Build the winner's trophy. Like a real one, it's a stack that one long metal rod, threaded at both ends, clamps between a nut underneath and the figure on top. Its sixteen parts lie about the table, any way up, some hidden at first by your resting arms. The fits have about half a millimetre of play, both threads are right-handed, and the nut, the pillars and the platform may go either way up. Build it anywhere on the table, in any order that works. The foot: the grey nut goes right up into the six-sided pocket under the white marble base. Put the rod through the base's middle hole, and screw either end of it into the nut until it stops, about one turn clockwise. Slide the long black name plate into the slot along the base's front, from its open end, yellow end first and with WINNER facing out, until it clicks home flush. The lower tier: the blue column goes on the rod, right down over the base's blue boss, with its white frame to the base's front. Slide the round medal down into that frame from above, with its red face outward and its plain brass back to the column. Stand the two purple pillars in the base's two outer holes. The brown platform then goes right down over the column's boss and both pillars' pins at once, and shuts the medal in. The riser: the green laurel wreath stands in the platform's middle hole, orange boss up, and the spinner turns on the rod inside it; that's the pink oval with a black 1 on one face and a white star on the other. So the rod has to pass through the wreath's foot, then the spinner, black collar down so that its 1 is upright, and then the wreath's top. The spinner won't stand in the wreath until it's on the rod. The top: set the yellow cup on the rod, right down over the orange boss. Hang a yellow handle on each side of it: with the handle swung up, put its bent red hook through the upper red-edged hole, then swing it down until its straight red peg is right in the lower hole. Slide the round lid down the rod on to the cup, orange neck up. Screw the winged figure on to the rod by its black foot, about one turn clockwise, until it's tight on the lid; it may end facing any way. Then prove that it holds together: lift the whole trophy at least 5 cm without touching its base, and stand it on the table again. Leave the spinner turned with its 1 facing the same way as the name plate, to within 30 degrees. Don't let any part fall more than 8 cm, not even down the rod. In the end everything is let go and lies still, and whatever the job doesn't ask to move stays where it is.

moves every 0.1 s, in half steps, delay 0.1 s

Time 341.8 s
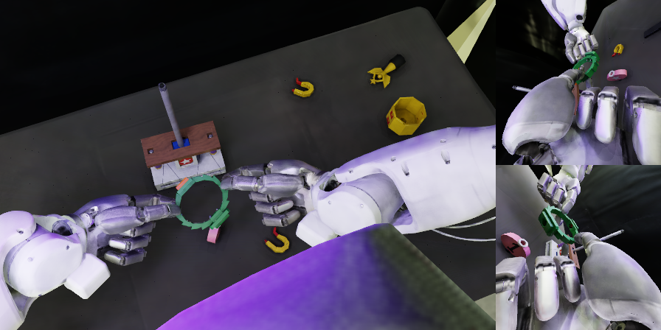C568 R493664310401494492509406467021e598591297 L472665300599512507486593534011e409598214

R528502502504496500500 L477508487497500503492
R518502499505494498500 L477508487496500505492
R507502499508494497500 L477508487
R503502497507492499500 L475508487497500503492
R503504497507492499500 L475508487497500503492
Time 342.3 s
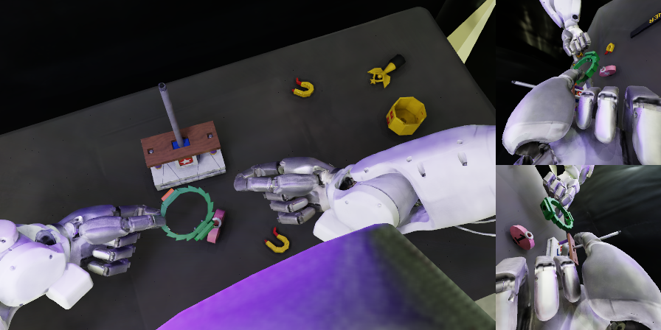C568 R498664310401496486509408462021e601589296 L466668296599515507483594530011e408596211

R503502497508494497500 L475508487496500505492
R503502499508494497500e506504496 L477508487e497486497
R503502499508492497500e508504497 L477508487498500504492e496484498
R504502500505496498500 L485504493
R501502498504496500500 L484504493497500501492
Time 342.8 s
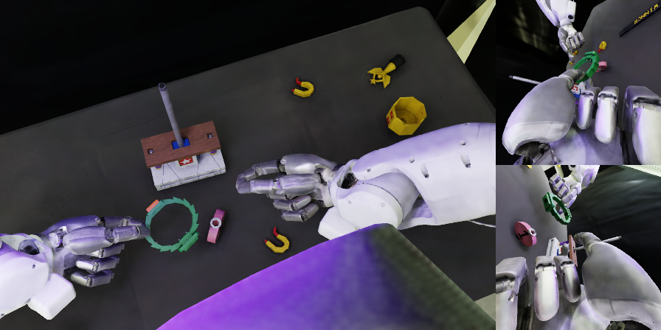C568 R498665309402499481510410457021e602589296 L461670293598518506481594528011e407595209

R499502497507494499500 L479506488497500503492
R497502497508492497500 L477508487496500505492
R496502498508494497500 L477508487
R497502497507494499500 L475508487497500503492
R499502497507492499500 L475508487
